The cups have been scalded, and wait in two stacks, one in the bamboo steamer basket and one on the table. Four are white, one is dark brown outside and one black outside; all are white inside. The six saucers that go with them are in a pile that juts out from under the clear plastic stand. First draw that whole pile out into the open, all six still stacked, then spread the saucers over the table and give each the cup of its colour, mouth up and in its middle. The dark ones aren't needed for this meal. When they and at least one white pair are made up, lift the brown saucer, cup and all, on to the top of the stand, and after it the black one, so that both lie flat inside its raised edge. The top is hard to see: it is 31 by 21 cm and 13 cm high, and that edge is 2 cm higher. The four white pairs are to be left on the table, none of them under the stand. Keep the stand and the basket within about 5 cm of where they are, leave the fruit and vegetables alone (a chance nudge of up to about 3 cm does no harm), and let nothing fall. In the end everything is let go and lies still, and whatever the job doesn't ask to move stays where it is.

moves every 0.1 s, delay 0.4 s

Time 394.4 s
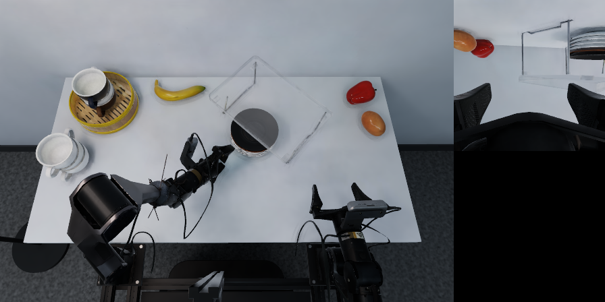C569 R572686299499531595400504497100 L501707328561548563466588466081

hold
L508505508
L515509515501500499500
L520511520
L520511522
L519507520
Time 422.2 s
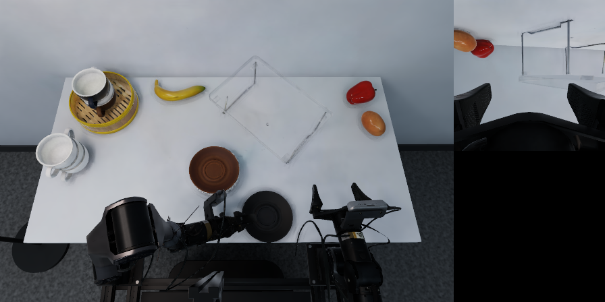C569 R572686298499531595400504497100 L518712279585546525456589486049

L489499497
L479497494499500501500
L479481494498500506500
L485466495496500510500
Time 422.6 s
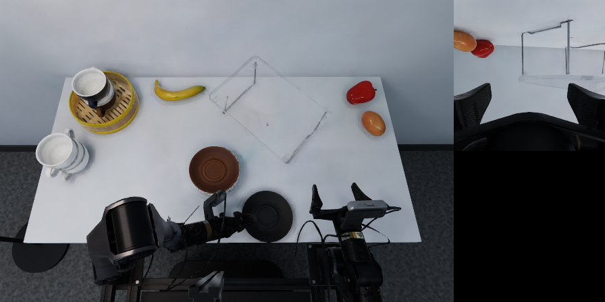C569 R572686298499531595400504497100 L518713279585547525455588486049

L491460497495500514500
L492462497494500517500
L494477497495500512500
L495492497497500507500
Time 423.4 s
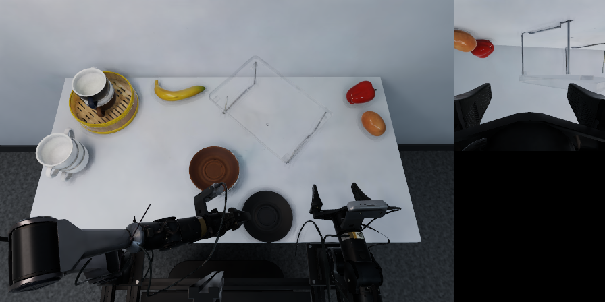C569 R572686298499531595400504497100 L511697277575563522440578482049

L502498499
L501499499
hold
hold
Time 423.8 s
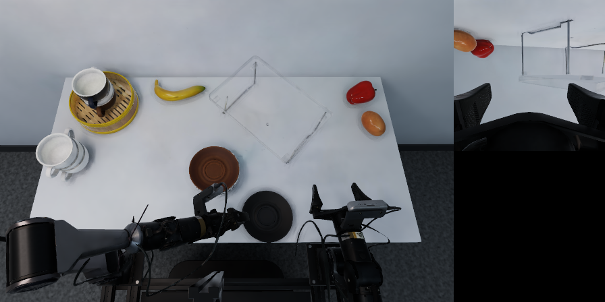C569 R572686298499531595400504497100 L510697277574564522439577482049

hold
hold
L503500515499496503460
L506500530498492506460
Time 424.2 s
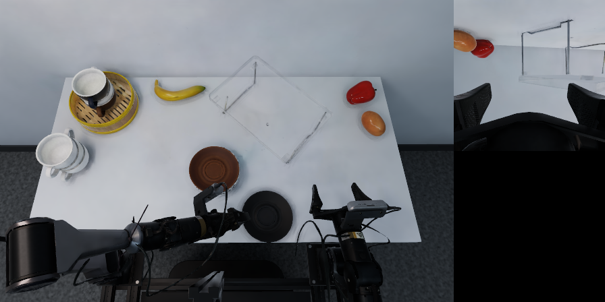C569 R572686298499531595400504497100 L511697277574563522439577481049

L505502531497492506466
L502507535496491508485
L500510539495489510500
L500509545496488511500
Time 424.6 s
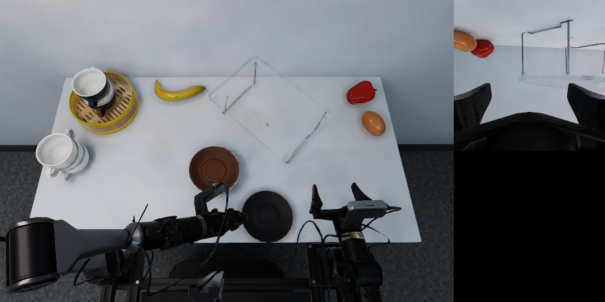C569 R572686298499531595400504497100 L512695280573564523439577480015

L498508534497491509500
L495509533496491508500
L494509537495490508500
L494509544494489509500
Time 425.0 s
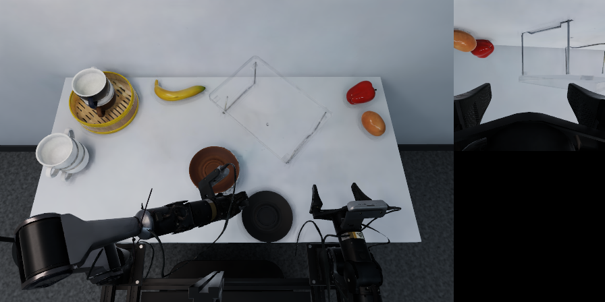C569 R572686298499531595400504497100 L514695292565570529436571470000

L495508533494492507500
L492509532494492507500
L490509535494490508500
L489509542494488509500
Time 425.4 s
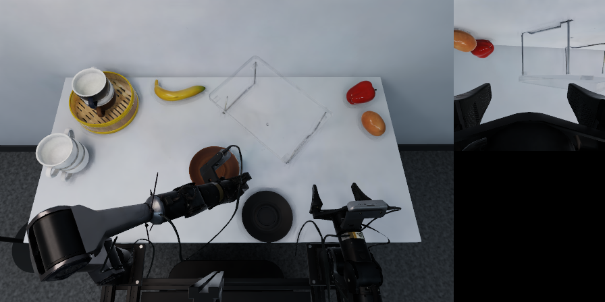C569 R572686298499531595400504497100 L514696304556576534435566461000

L490509532495491507500
L488510532495491507500
L485511535494491507500
L484511540493489507500
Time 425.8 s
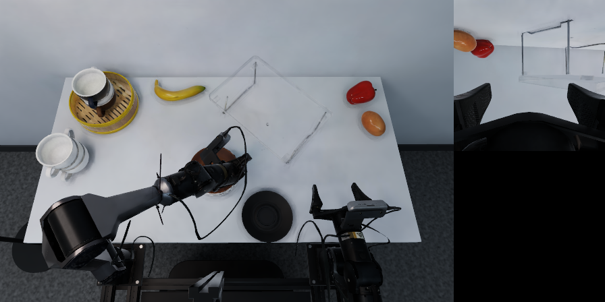C569 R572686298499531595400504497100 L513696316547581535435559452000

L487522533494492506500
L491534523495494505500
L492533510496497503500
L493524502498498502500
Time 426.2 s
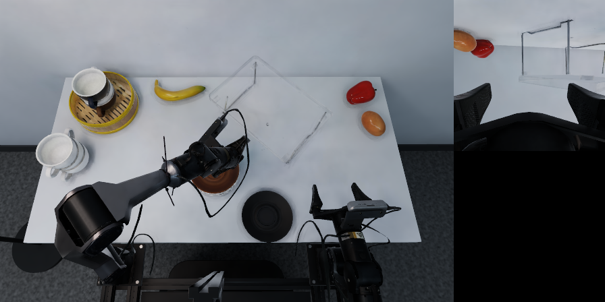C569 R572686298499531595400504497100 L510697328539585536437553443000

L492515498
L491514495
L489514493
L489512493
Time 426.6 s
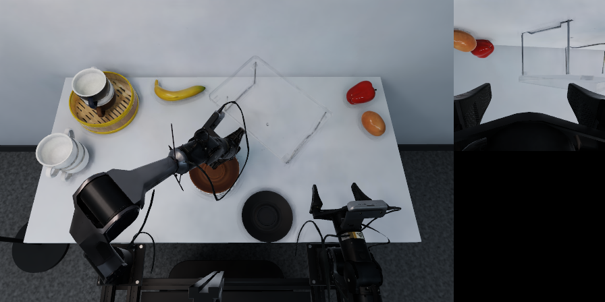C569 R572686298499531595400504497100 L508704333534588534437548439000

L488509492
L486510489
L484512487
L483513487498499502500
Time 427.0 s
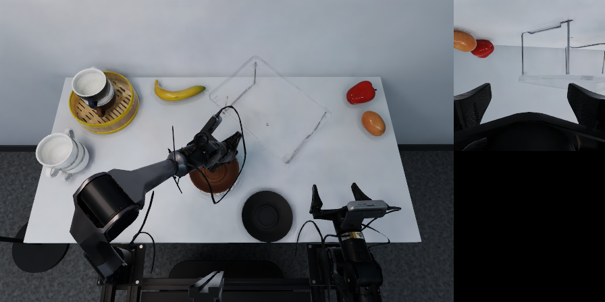C569 R572686298499531595400504497100 L506707331534587535438549439000

L486510490497499502500
L489507492497499502500
L492495495497499502500
L493485496497499502500
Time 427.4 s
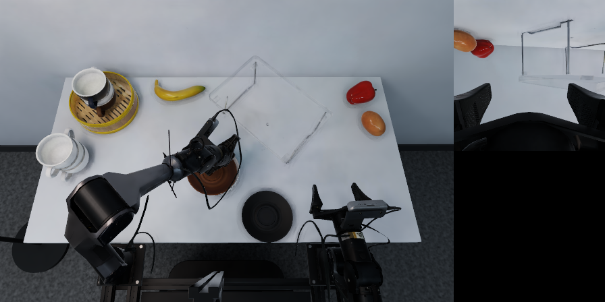C569 R572686298499531595400504497100 L504707329535586536439551439000

L487478490501499499500
L484474487506499494500
L476481479507499492500
L471489474507499493500
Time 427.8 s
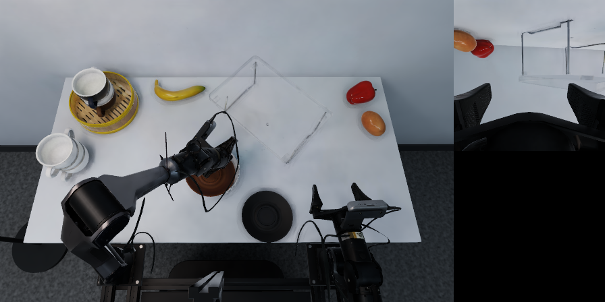C569 R572686298499531595400504497100 L502706327534587535438549439000

L473493475506499494500
L472496475505499494500
L471497474505499494500
L472498475505500495500
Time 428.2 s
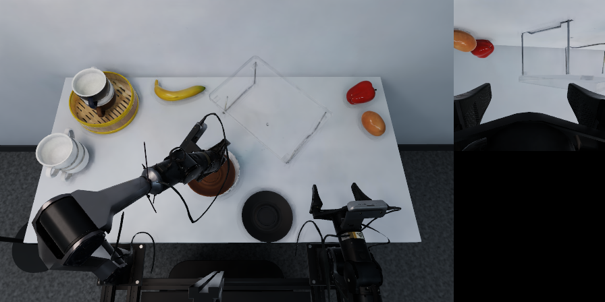C569 R572686298499531595400504497100 L496698320540582541441557443000

L471498474504499495500
L470497473505499495500
L472498475504498495500
L474501477505498495500
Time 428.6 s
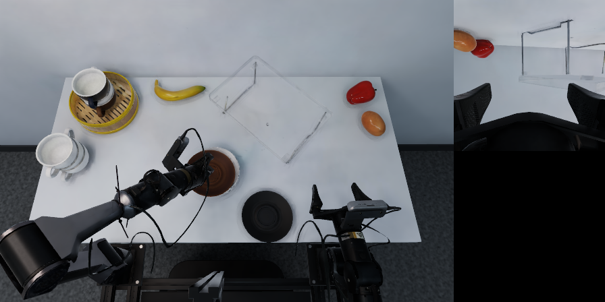C569 R572686298499531595400504497100 L486696311545577545445564446000

L477503480505498495500
L480504483504498495500
L484504486503499496500
L487503490503499496500
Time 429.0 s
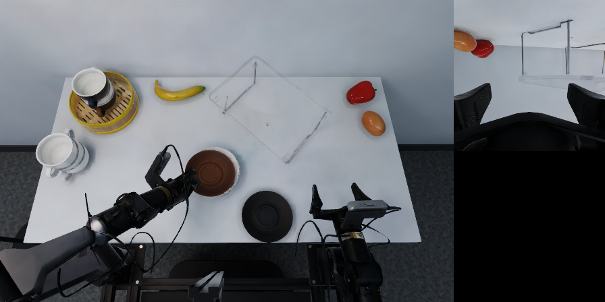C569 R572686298499531595400504497100 L477695302549572549448570450000

L490505493503499496500
L493507496503499496500
L495509498503499496500
L496509498504499496500
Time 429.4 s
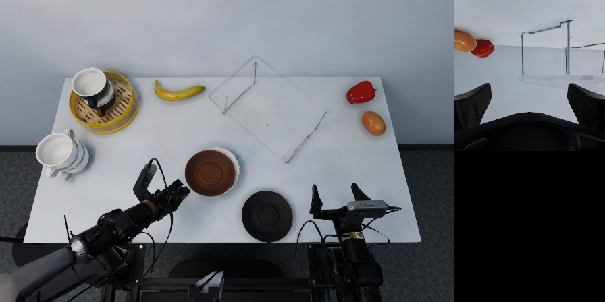C569 R572686298499531595400504497100 L472695297552567553452574453000

L496509498503500497500
L496509498503500497500
L497508499
L497507499
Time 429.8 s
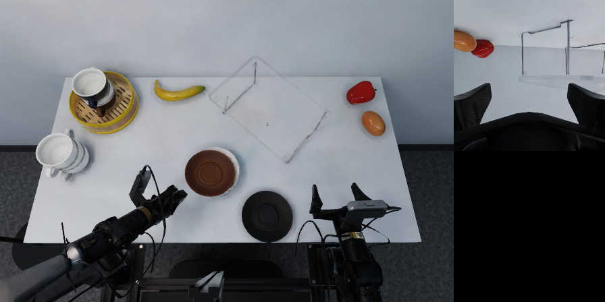C569 R572686298499531595400504497100 L470697295555562556457579456000

L497505500
L497506500
L497506500
L497506500
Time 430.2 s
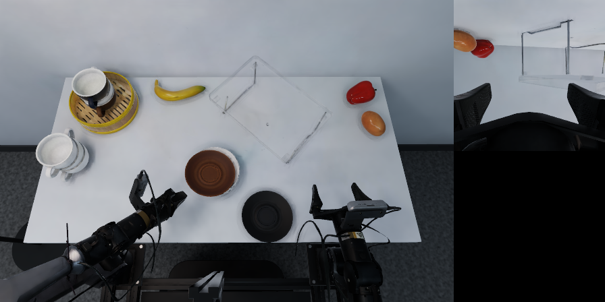C569 R572686298499531595400504497100 L470697295558558558459582459000

L497505500
L498503500
hold
hold
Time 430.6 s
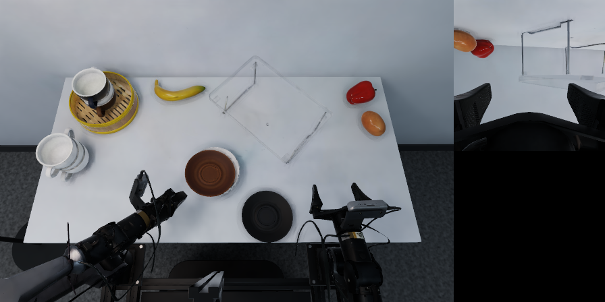C569 R572686298499531595400504497100 L470698295558558557459581459000

hold
L506506507502500499524
L511510512503500499524
L511507512503499498516
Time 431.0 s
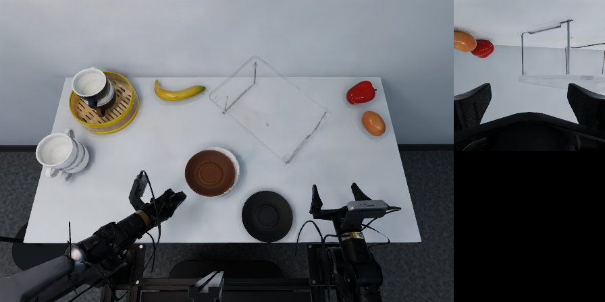C569 R572686298499531595400504497100 L470699295557559557459581458000

L511504512504499497500
L510505511503500497500
L510503510504500496500
L508502507503500497500
L507501506503500497500
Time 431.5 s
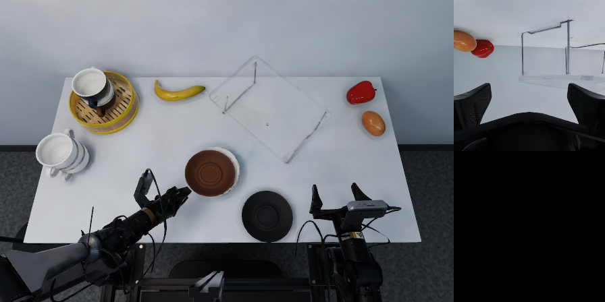C569 R572686298499531595400504497100 L472703298557558559459582459024

L506502505502500497500
L507502506502500497500
L507502506502500497500
L507502506502500497500
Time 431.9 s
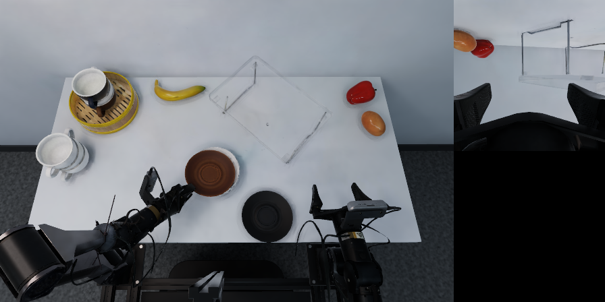C569 R572686298499531595400504497100 L475705301558555560461584461024

L506500505502500497500
L505498503
L504496502
L503497502
